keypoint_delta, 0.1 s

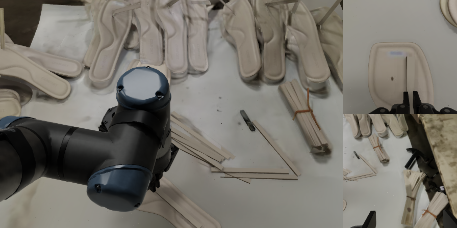R 358 349 149, 11 88 46, 97 0 -24, 88. L -41 739 352, 0 100 1, 68 -1 73, 10. Camera 765, 0 81 58, 100 0 0

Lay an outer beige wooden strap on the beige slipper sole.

L500505501493501492506501506
